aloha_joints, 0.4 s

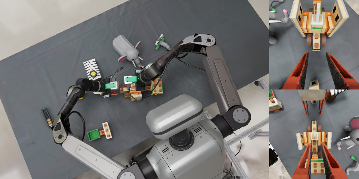R joints 37 160 -58 -19 -76 40, 378 3 177, 16 31 -94, 90 -44 1, 24. L joints -25 146 -92 -23 62 72, 428 116 91, -27 -57 -78, -91 42 0, 44. Camera 151 139 1281, 18 -10 -98, -49 -87 0
[-0.430, 2.550, -1.597, -0.401, 1.091, 1.253, 0.45, 0.646, 2.794, -1.014, -0.331, -1.321, 0.690, 0.24]

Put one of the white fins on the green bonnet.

[-0.430, 2.550, -1.597, -0.401, 1.091, 1.253, 0.46, 0.633, 2.807, -1.022, -0.340, -1.325, 0.689, 0.23]
